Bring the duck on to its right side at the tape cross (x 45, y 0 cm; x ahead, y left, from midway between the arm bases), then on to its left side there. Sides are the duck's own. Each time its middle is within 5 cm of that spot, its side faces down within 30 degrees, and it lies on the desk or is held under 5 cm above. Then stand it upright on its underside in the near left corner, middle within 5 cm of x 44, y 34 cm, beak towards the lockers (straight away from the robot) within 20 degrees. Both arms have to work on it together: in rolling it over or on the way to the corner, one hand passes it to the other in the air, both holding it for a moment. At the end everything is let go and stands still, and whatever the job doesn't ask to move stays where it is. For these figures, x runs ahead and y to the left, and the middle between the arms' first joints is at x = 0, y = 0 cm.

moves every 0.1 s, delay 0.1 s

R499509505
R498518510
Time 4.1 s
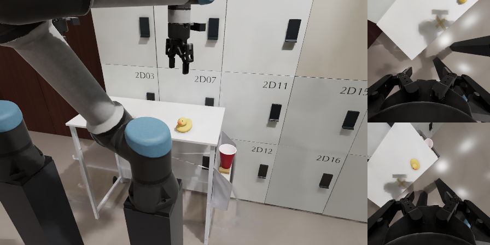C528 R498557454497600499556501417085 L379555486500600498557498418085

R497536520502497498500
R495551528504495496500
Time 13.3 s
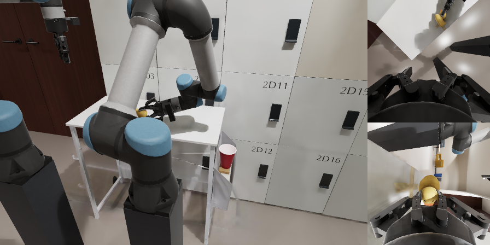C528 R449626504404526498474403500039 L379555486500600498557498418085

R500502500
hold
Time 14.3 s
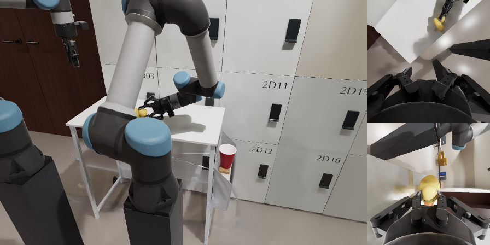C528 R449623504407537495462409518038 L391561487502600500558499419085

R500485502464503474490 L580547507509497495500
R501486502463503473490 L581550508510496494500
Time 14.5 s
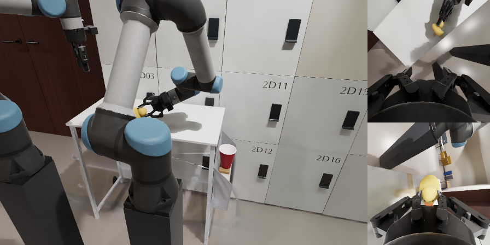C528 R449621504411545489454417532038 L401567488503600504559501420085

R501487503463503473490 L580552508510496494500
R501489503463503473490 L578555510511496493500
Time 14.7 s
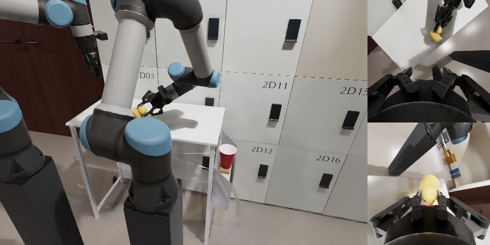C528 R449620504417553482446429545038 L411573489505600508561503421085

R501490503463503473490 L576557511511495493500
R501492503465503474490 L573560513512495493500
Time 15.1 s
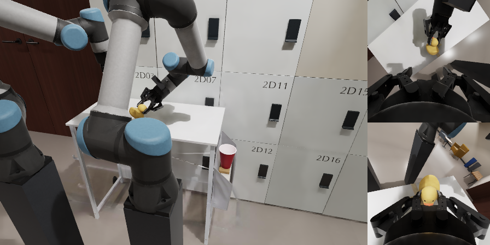C528 R449618505429562467435459564038 L429587492511598518564507424085

R501497502476502482490 L553562516514495492500
R501499502482501486490 L540556515511495493500
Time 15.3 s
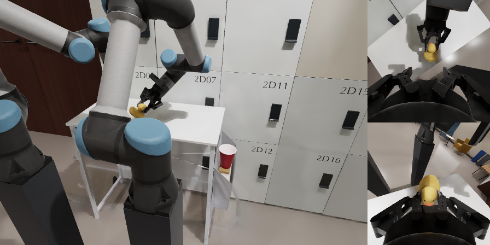C528 R449618505434563460433473569038 L436594494513596524566509425085

R501499502486501490490 L530550514509496495500
R500500502491500493490 L520539511506497496500
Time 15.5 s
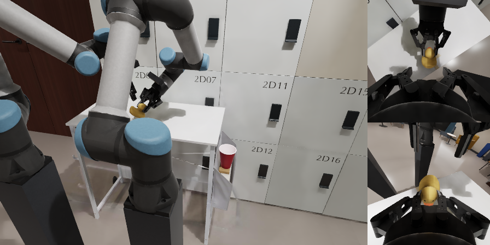C528 R450618505437564456432481571038 L441601496516595529568511427085

R500500502495500496490 L513531509504499498500
R500499501497500498490 L508520506
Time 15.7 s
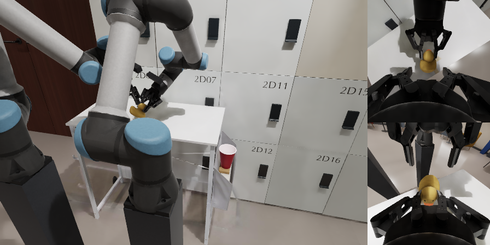C528 R450618505438564454432486572038 L443606498516594531569512428085

L504512503
L502507502
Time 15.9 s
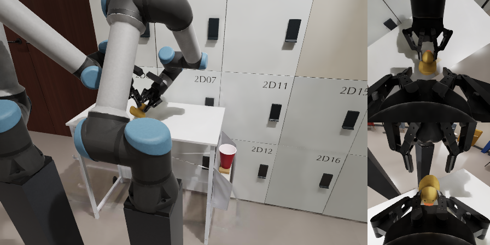C528 R450618505439564454432487572038 L444608498517593532569512428085

L501504501
L501502500
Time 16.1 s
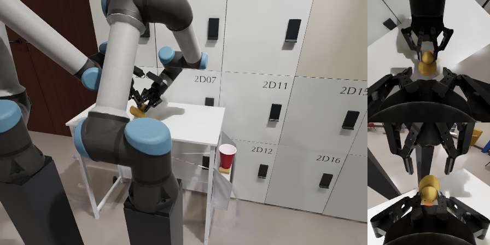C528 R450618505439564453432487572038 L444608499517593532569512428085

hold
hold
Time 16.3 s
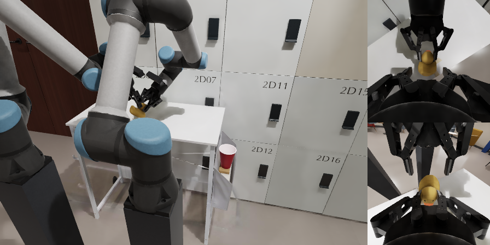C528 R450618505439564453432487572038 L444609499517593532569512428085

hold
L501505502
L502510505
L503518508499501501500
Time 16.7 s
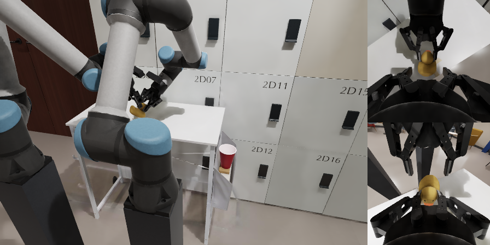C528 R450618505439564453432487572038 L444609499517593532569512428085

L504525511
L505531513
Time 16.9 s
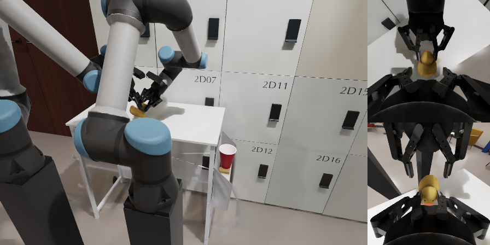C528 R450618505439564453432487572038 L444612500516593532568512428085

L506534515
L506531514
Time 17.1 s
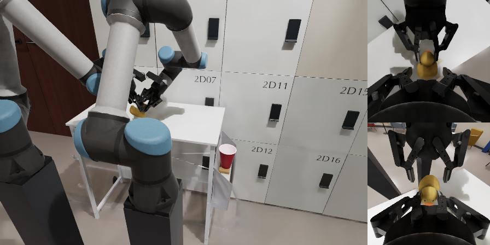C528 R450618505439564453431487572038 L445616501516594531568512428085

L506528512
L505521509
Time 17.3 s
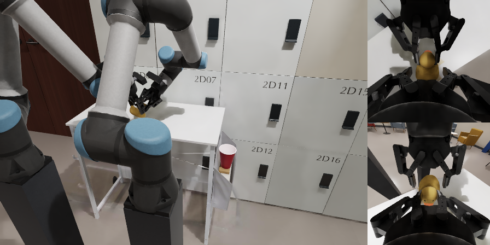C528 R450618505439564453431487572038 L446620503516594531568512427085

L504516507
L503509505500500500460
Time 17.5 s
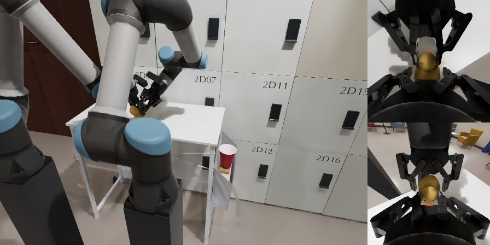C528 R450618505439564453432487572038 L446623504516594531568512427085

L502505504500500500460
L501502503500500500460
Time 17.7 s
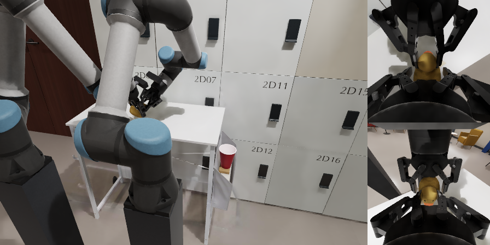C528 R450618505439564453432487572038 L446624504516594531568513427084

L501500502500500500460
L501499502500500500460
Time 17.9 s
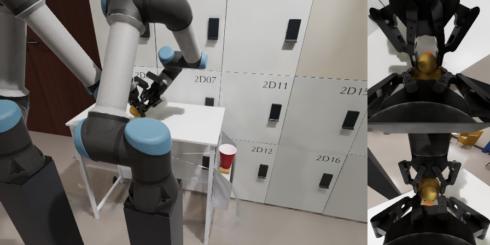C528 R450618505439564453432487572038 L446624504516594531568513427065

L501499501500500500460
L500499501500500500460
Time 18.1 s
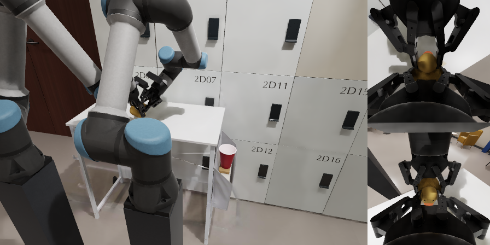C528 R450618505439564453432487572038 L446624504516594531568513427065

L500500501500500500460
hold
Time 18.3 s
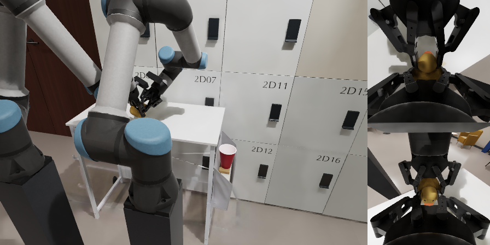C528 R450618505439564453432487572038 L446624504516594531567513427064

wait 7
R500500500500499500518
R500499500500499500518
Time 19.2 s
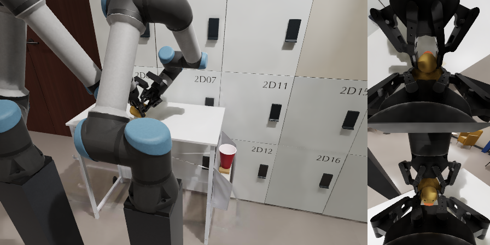C528 R450618505439564453432487572038 L446624504516594531567513427064

R501498501500499500518
R502498501500500500518
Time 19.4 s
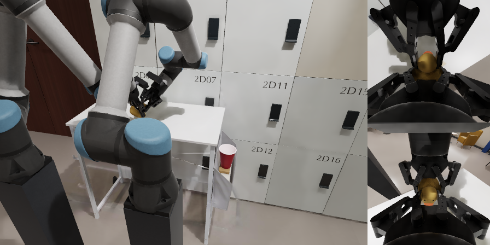C528 R450618505439564453432487572044 L446624504516594531567513427064

R506494504500500499513
R510490508
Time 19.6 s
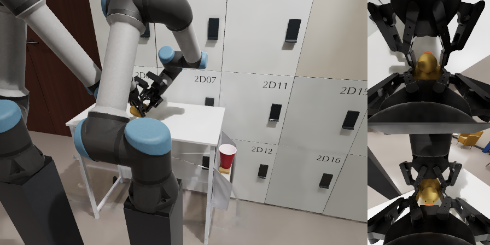C528 R450618505439563453431487572056 L446624505516594531567513427064

R523479510501500498500
R534470512502500497500
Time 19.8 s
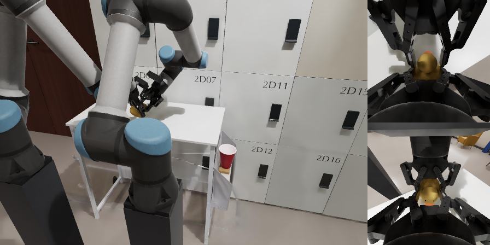C528 R451616506439564453431488572057 L446624504516594531567513427064

R549461506507500492528 L501499498496500497490
R559455500510500487528 L502499497493501495490
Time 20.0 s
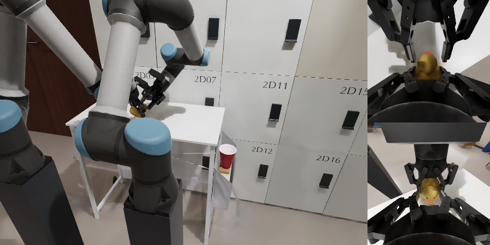C528 R455613507440565453431488572057 L446624504516594531567512427064

R566454488513500484528 L503499494486501490490
R569454478514500481527 L504499493480501486490
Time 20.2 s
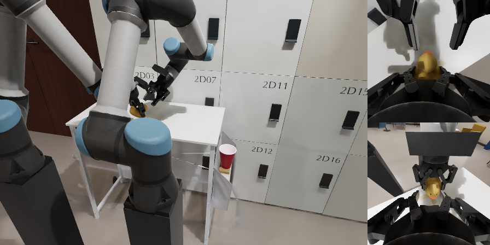C528 R463607507444570456431489571072 L446624504518594527567508427064

R570458467514500481513 L505499491474502481490
R569461460514500482500 L506499490469502478490
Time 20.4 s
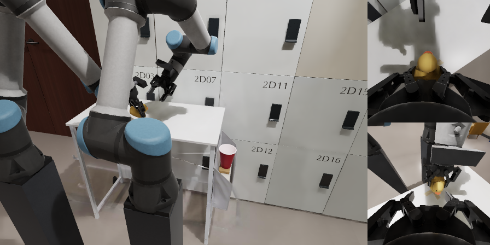C528 R471602504449577461430490570085 L447624503524595518567497426064

R567465453513500483500 L506499490466502476490
R565467448512500484500 L506498490465502474490
